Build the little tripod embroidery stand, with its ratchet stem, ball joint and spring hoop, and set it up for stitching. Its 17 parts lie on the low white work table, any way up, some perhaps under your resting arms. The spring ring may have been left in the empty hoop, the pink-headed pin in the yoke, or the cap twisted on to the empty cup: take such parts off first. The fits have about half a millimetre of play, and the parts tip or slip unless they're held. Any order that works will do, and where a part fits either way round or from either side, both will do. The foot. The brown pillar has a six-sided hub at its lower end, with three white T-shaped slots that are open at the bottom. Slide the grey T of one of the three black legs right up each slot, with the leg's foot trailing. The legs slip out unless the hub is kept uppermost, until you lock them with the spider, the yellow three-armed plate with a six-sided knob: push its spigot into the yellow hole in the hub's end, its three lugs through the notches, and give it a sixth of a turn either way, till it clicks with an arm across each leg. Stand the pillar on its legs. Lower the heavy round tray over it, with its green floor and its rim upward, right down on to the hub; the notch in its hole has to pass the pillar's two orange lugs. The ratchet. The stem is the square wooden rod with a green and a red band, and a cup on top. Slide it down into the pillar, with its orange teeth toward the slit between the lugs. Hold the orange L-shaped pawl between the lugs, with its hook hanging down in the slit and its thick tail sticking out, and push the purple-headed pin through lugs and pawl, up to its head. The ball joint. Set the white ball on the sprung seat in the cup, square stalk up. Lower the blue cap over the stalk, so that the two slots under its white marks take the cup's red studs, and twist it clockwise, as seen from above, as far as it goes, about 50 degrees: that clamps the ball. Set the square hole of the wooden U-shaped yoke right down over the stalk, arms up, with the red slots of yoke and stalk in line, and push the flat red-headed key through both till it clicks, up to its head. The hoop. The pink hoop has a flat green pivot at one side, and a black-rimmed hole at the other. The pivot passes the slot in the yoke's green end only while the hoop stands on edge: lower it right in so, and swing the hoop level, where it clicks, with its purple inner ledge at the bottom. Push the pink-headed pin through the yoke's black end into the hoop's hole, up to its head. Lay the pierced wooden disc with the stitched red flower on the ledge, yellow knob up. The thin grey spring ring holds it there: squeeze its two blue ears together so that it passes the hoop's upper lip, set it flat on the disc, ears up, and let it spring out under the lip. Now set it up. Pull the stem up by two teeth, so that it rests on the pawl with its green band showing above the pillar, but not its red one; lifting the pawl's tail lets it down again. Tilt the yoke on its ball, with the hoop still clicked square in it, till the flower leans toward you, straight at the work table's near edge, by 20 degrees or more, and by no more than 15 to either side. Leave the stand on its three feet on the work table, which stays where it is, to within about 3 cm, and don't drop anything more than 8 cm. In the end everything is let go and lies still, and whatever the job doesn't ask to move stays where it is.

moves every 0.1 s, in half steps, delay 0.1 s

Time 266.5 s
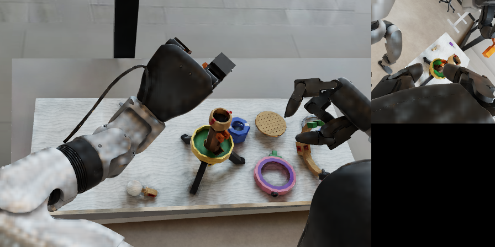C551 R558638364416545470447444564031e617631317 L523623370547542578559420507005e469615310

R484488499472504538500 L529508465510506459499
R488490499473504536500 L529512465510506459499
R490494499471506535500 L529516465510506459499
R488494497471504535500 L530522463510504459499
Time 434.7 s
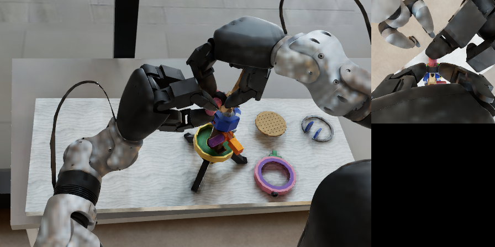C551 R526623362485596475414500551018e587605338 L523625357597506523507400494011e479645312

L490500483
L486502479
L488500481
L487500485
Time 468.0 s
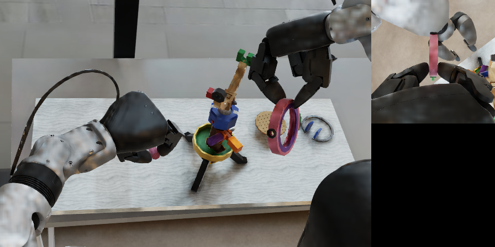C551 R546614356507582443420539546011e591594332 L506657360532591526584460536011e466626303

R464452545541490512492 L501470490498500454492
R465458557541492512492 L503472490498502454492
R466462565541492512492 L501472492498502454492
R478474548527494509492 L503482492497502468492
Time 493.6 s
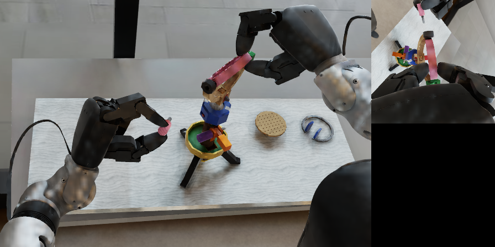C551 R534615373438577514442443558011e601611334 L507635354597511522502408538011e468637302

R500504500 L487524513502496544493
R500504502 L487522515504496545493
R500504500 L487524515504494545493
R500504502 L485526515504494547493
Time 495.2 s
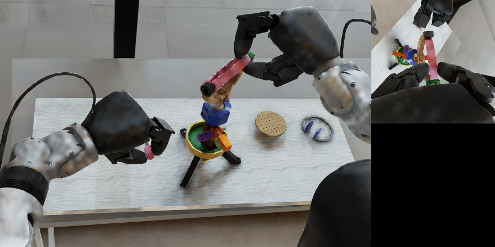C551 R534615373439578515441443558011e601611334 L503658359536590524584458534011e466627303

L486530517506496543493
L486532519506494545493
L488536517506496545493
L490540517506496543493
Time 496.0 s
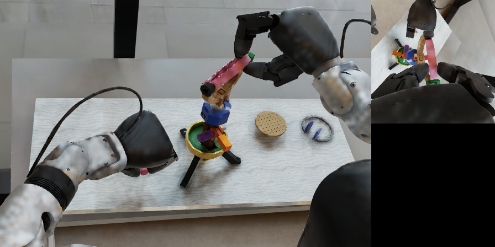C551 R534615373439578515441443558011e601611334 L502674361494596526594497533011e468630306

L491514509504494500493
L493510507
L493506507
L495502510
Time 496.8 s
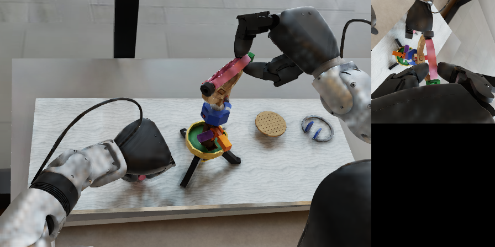C551 R534615373439578515441443558011e601611334 L502677362494596528594496534011e468632306

L494502503500498500527
L494502503500498502527
L494502503500498502520
L497496506502498500514
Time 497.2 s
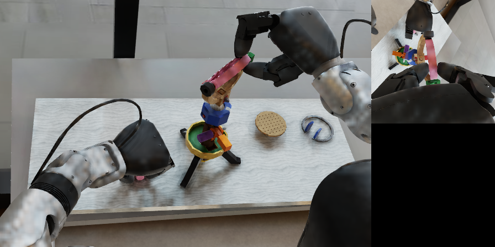C551 R534615373439578515441443558011e601611334 L502678362494596527594496533022e468632306

L495496506502496500510
L496496504500496500508
L496498504500498500507
L498498502500500500506
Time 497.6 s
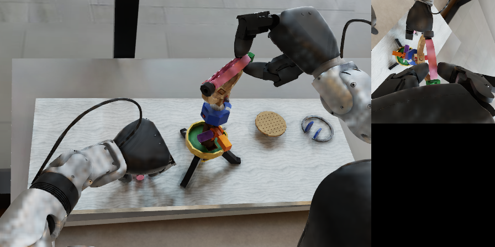C551 R534615373439578515441443558011e601611334 L501678362493596527594497535026e468632307

L498498500500500498506
L500498500500500498506
L502488496500500500506
L503478492500500500505
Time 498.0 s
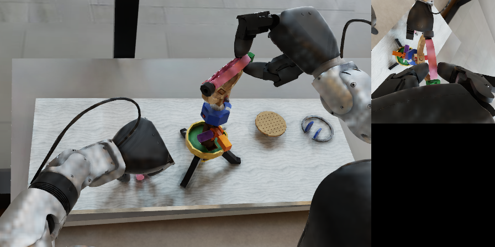C551 R534615373439578515441443558011e601611334 L500678362493596527594497535028e468632306

L507478495500500498505
L507480495502502496505
L507480495500502498505
L507480495500500498505
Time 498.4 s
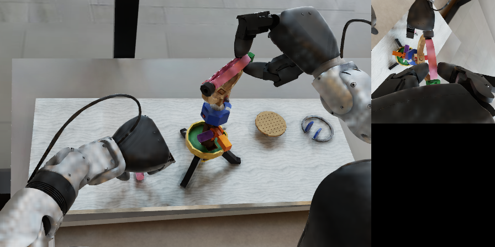C551 R534615373439578515441443558011e601611334 L500674361493596528594497535028e467630305

L507482495500500498505
L506480497
L505480494
L505484494
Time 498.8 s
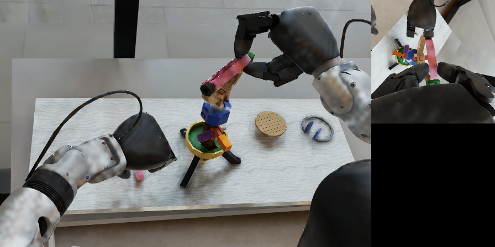C551 R534615373439578515441443558011e601611334 L501671360493596527594497535028e467629304

L504488498
L504494500
L502496500
L502496500
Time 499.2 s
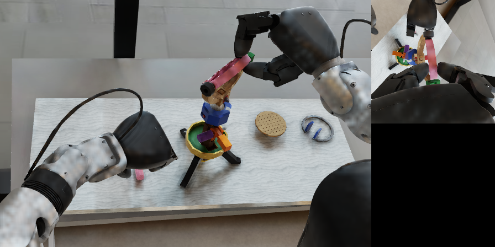C551 R534615373439578515441443558011e601611334 L501670360493596528594497535028e466628304

L502496500
L504498500
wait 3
L502480496506504501500
L507462491514506501500
L513448485526512500500
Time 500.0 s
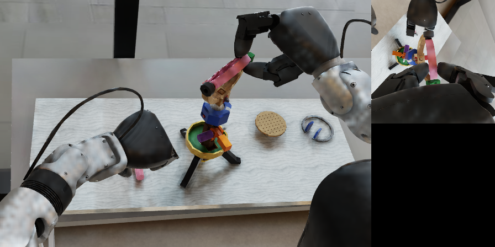C551 R534615373439578515441443558011e601611334 L501667359493595531594496534028e465626302

L522444484534518499500
L520448484540520500500
L519452486540522500500
L519458488542522502500
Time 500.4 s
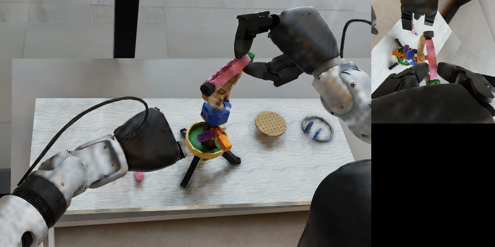C551 R534615373439578515441443558011e601611334 L504658356499586550597488523028e464622297

L519460490542522502500
L517464492542520502500
L517464492542520502500
L517466492542520502500
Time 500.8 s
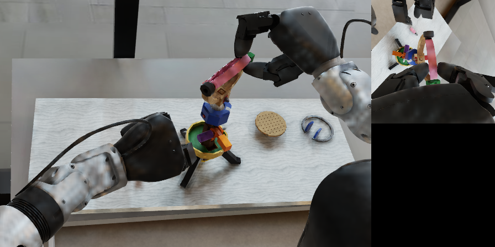C551 R534615373439578515441443558011e601611334 L507651355506571570598484508028e463619293

L517468493542520502500
L517470493542520502500
L517470493540520504500
L516472495540520504500
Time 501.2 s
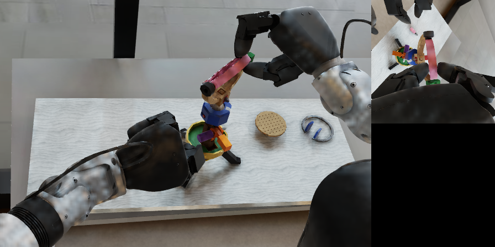C551 R534615373439578515441443558011e601611334 L510645354516552584598484492028e463619291

L516474495540520504500
L516476497540520502500
L516478499540518502500
L518478504540518502500
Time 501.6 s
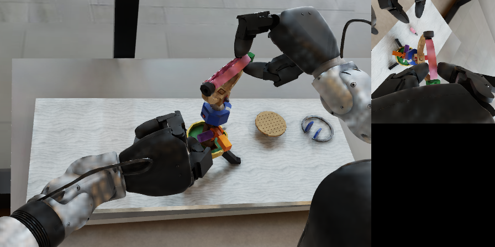C551 R534615373439578515441443558011e601611334 L514639354526530592596487477028e463622292

L520478506540518502500
L523478514540518504500
L524476520540518504500
L520488524528512505500
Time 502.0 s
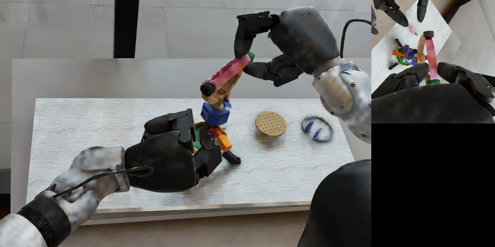C551 R534615373439578515441443558011e601611334 L518633356537506593593494463028e464627296

L512500521514506503500
L507510517
L507510513
L509510513500502504500
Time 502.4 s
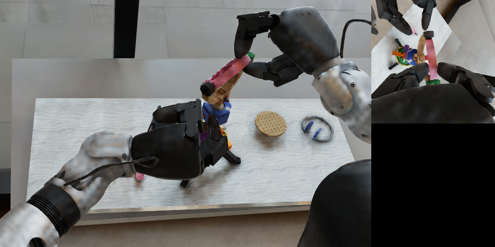C551 R534615373439578515441443558011e601611334 L520631360539500592592497461028e465630300

L509510513
L507510513
L505512507
L504510502
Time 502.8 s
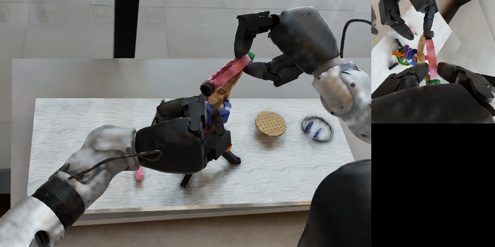C551 R534615373439578515441443558011e601611334 L521631362540499592592498460028e466631302

L502510500
L502510498
L502510500
L502510500
L500508500
L500504498
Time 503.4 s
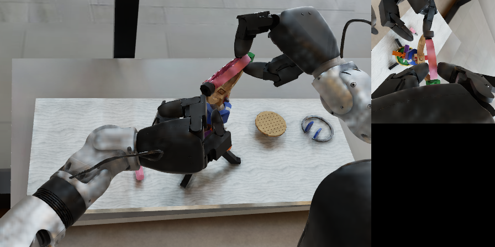C551 R534615373439578515441443558011e601611334 L521632362540500592592499460028e466631303

hold
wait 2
L505500509
L508500517
L508498523
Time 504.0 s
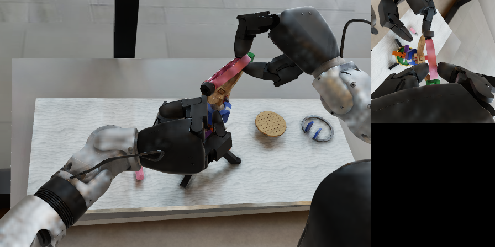C551 R534615373439578515441443558011e601611334 L522632363541500591591499459028e467631303

L503500516
L503500514
L505500514
L505498512
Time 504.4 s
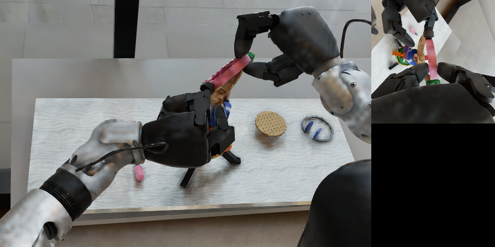C551 R534615373439578515441443558011e601611334 L523633365541501591591499459028e468632306

L503498512
L503498510502500498500
L503498510
L503498508e503490510
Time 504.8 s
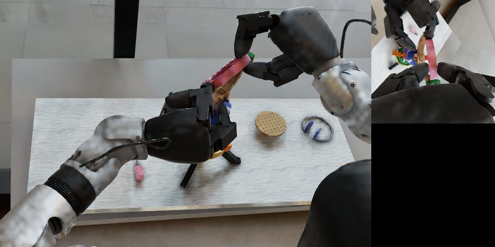C551 R534615373439578515441443558011e601611334 L524633367540501591591498460028e469632308

L501494506e499488508
L500494504
L498496502500498498470
L498494502500498498470
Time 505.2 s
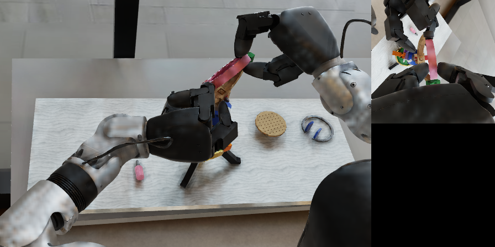C551 R534615373439578515441443558011e601611334 L524633368541500591591500459021e469632308

L498494502500498498482
L500494502500500498492
L500494502502500498492
L500494502502500498492
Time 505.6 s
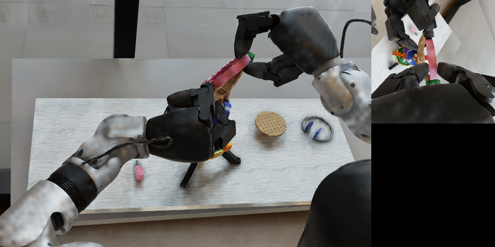C551 R534615373439578515441443558011e601611334 L524633367541501591591499459012e469632308

L498494502
L498494502
L500496502
L500496502
L500496500
L500496500
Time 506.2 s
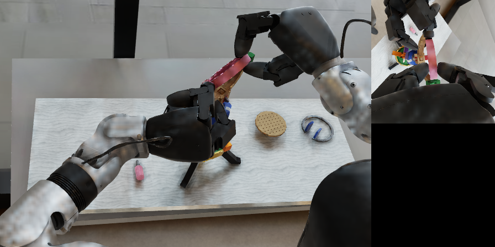C551 R534615373439578515442443558011e601610334 L524633368541500591591499459011e469632309

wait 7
R500500500492500495492
R498498502487502493492
R498498504481502488492
R497500506479502488492 L500506500
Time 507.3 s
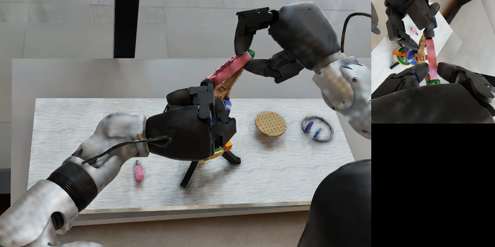C551 R534614374442581512440448560011e600609334 L524632368541498591591498459011e469632309

R498500504479500488492 L500506500
R498500504479500488492 L500506500
R498500504479500488492 L500506500
R497498506479500488492 L500506500
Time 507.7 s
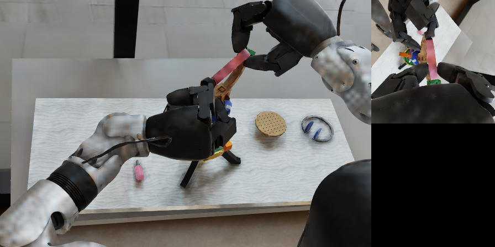C551 R533614374449586502436460566011e597605334 L524632368541498591591498459011e469632309

R498500504487500493492 L500506500
R500500502494500497492 L500504500
L500504500
L500504500
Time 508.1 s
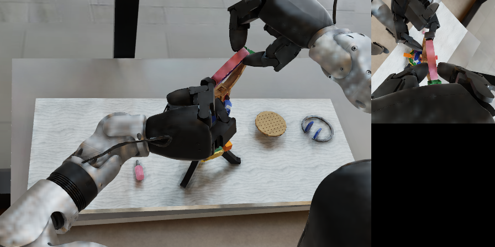C551 R533614375451587497435466568011e595603335 L524632368541499591591499459011e469631309

L500504500
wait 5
R498496502493500493492
R496496504487502487492
R493496505484502482492
R493496507484502482492
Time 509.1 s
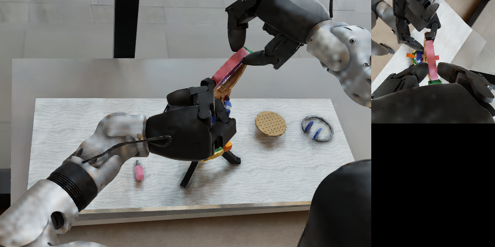C551 R533614375457590491434476571012e592601335 L524632368541499591591499459011e469631309

R493496507482502482492
R493498505482502482492
R496498504491500489492
R498498504
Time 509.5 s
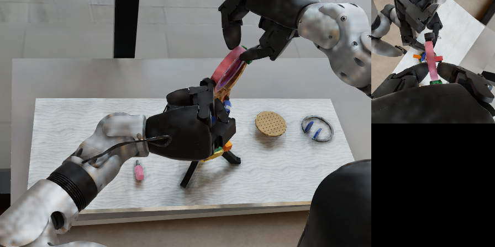C551 R532614376466592481433491574012e587598335 L524632368541499591591499459011e469631309

hold
R498496502
R498496502
R498496502
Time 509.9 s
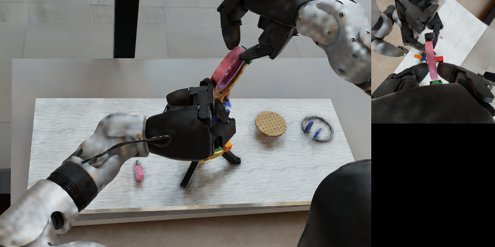C551 R532614376466592480433491573012e587598335 L524633368541499591591499459011e469631309

hold
hold
hold
hold
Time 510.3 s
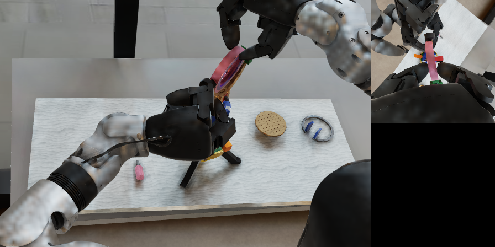C551 R531613376467592481432490573012e585597335 L524633368540499592592499460011e469631309

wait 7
R498500502495502493492
R496502504489504487492
R497502506483504484492
R501506506481504486492
R504504504482502494492
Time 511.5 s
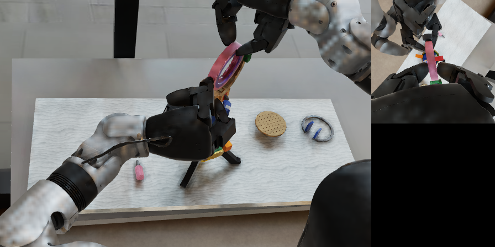C551 R530613377473593476433500574012e582596335 L524633368540499592591499460011e469632309

R506504503486502501492
R506504503488502505492
R506504503485502509492
R506506501487502507492
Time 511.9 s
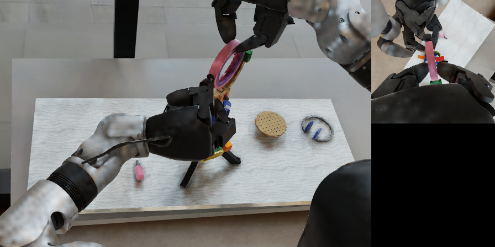C551 R530612377471591471433503574012e580595335 L524633368540499591591499460011e469632309

R504508500492502503492
R504510498494500501492
R504510500494500499492
R504510498494500499492
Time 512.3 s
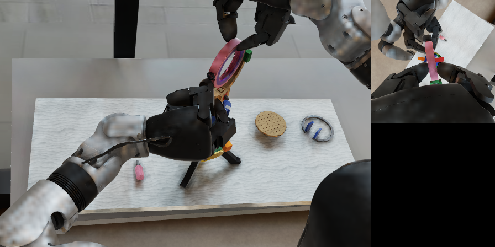C551 R531612377470590469433503574012e580596335 L524633368540499591591499460011e469632309

R504508500
R502506500
R504504500
R502504500
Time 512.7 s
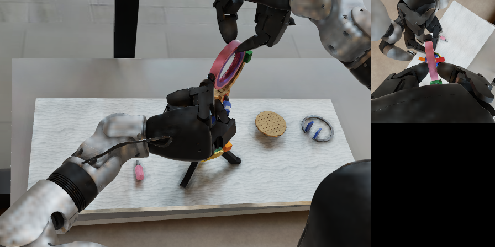C551 R531613378470590468433504574012e580596335 L524633368541500591591499459011e469632309

hold
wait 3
R500502500498500502492
R500502502496500504492
R500502502
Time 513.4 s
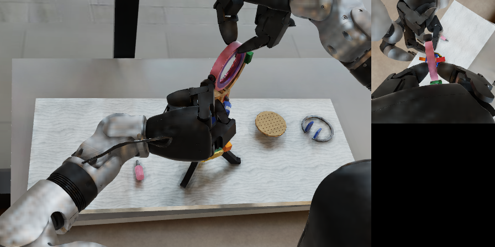C551 R531613378470589467433505574012e580596335 L524633368541500591591499459011e469632309

R500500502
R498502500
R498502500
R500502498
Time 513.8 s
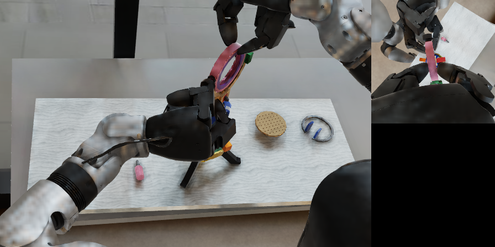C551 R531614378469589466434506575012e580597336 L524633368541499591591499459011e469632309

R500502498
hold
hold
hold
